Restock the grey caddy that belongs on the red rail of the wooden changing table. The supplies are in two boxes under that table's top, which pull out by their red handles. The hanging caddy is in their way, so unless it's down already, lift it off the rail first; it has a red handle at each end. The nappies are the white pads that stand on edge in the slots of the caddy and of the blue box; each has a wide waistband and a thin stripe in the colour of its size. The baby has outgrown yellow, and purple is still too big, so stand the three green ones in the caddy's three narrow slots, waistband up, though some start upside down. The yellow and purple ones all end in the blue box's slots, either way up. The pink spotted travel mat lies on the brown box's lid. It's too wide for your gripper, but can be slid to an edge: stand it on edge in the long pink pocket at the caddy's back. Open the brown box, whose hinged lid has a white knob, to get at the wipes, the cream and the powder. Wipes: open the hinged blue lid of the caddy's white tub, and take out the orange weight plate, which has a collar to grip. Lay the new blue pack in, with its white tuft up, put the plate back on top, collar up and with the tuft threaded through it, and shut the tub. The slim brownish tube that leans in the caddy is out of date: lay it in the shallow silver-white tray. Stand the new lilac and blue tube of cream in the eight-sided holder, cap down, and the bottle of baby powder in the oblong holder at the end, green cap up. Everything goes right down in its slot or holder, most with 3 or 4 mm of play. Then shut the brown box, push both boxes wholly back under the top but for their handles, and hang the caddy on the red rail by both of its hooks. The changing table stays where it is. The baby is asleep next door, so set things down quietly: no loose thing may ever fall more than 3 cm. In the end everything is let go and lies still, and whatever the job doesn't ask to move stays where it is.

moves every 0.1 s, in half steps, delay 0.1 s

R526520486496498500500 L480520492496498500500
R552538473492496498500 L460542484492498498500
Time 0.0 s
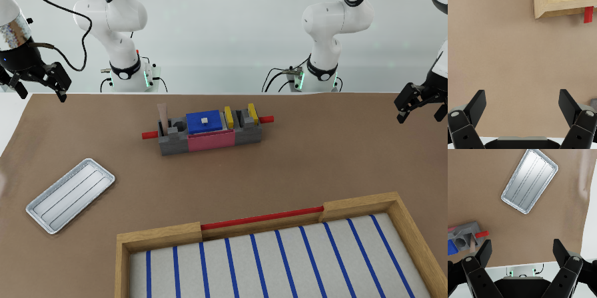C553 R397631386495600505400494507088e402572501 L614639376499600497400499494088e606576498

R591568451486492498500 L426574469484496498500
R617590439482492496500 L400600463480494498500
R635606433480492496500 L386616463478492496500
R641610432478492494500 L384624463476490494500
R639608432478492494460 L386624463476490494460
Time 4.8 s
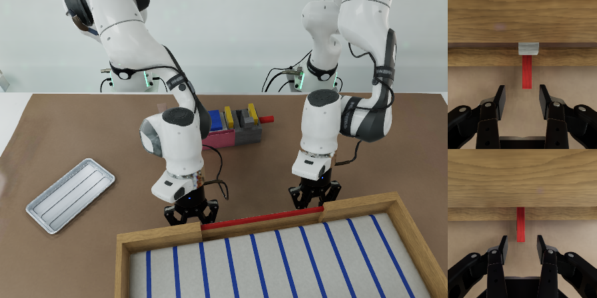C553 R483705333506592460401500484046e425605455 L563704348507592461401500484045e595590469

R506520482 L498522478
R506520482 L498524480
R506522482 L498524480
R504520484 L498522480
R504514488 L498516482
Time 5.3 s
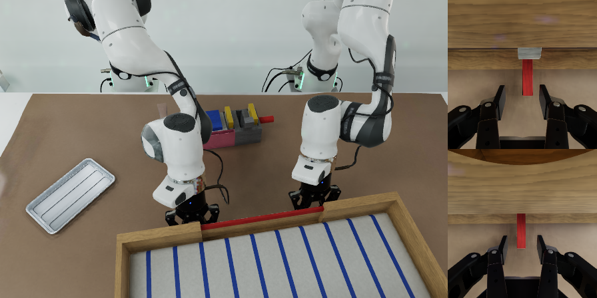C553 R483708332506592460401500484046e426607454 L563707346507592461401500484045e595592467

R504508490 L498512484
R504504492 L496508488
R504502492 L496506488
R502504492 L496506490
R502504494 L498506490
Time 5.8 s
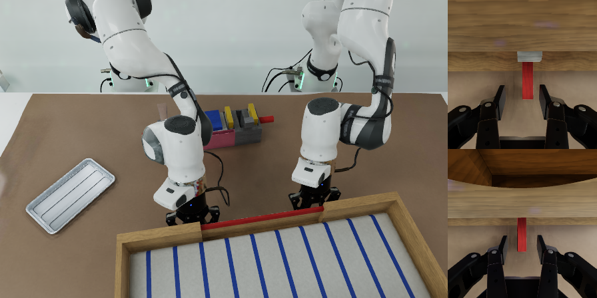C553 R484709331507591460401500484046e426608453 L563708346507592461401500484045e595593466

R500506496 L498506490
R500504498 L498506492
L498504494
hold
hold
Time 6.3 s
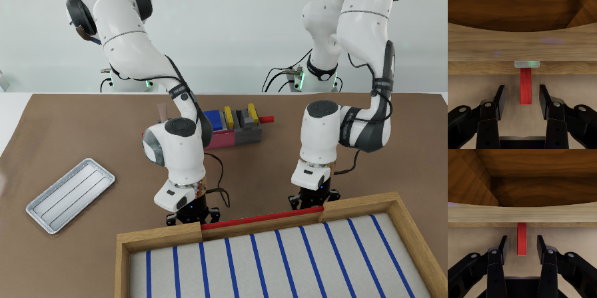C553 R484709330507591460401500483046e427609452 L563709344507592460401500484045e595594465

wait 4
L502498504
hold
hold
hold
R500498502500502500460 L500498504500500500460
R500498502500502500460 L500498504500500500460
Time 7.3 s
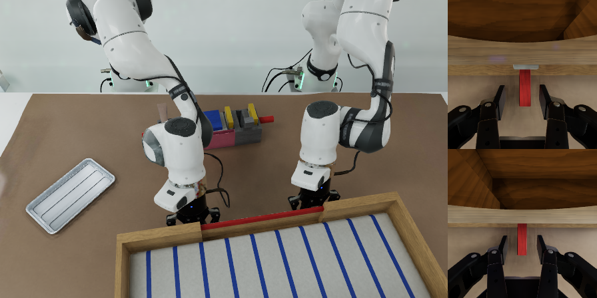C553 R484709330507591460401500483045e427609452 L563709344507592460401500484045e594594465

R500498502500502500460 L500498504500500500460
R500498502500502500473 L500498504500500500470
R500500502502502500487 L504500504500500500486
R500498502502502500487 L504500504500500500487
R500498502502502500487 L504500504500500500487
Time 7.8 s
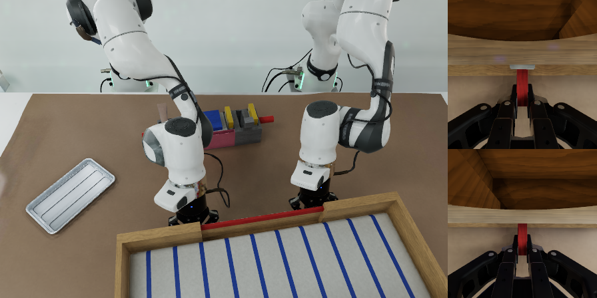C553 R484709330507591460401499483014e427609452 L563709344506591460401500484013e594594465

L504500504
L504500504
L504500504
L504500504
R498498516 L500500518
R498498530 L496498532
R495500546 L491498550502498500490
R493500562 L485498566
R487500588 L479498588
R481500610 L477500606
